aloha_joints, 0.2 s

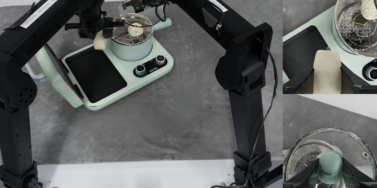R joints 29 121 124 -44 1 3, 523 -35 233, 65 29 -70, 40 -92 0, 30. L joints -30 116 117 -69 -9 -26, 424 101 188, 39 -3 -92, -2 -100 2, 26. Camera -158 -13 752, 54 -1 -84, -4 -100 -1
[-0.520, 2.023, 2.036, -1.196, -0.153, -0.462, 0.30, 0.500, 2.111, 2.162, -0.771, 0.024, 0.055, 0.35]

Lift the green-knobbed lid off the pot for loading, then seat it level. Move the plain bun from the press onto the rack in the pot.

[-0.544, 2.115, 2.202, -1.234, -0.154, -0.419, 0.25, 0.427, 2.084, 2.128, -0.754, -0.041, 0.005, 0.10]
